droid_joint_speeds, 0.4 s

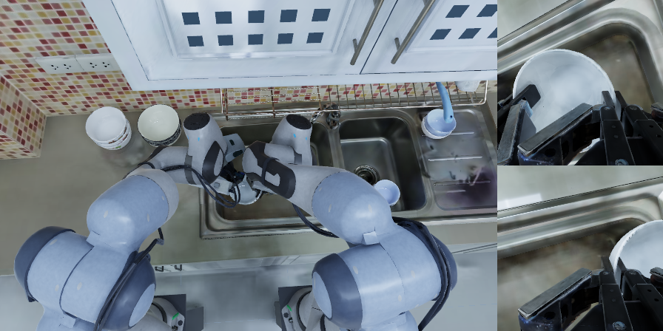R joints 68 -5 -56 -146 20 129 10, 367 -108 125, -28 29 -92, 25 94 22, 8. L joints -22 6 -5 -135 -21 134 11, 404 -17 128, -20 -19 -96, 37 89 -26, 7. Camera 58 -53 1210, 35 -2 -93, -6 -100 0

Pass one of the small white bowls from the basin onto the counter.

[0.00, 0.01, 0.00, 0.00, 0.01, 0.00, -0.01, 0.63, 0.01, 0.00, 0.00, 0.00, 0.00, 0.00, 0.00, 1.00]
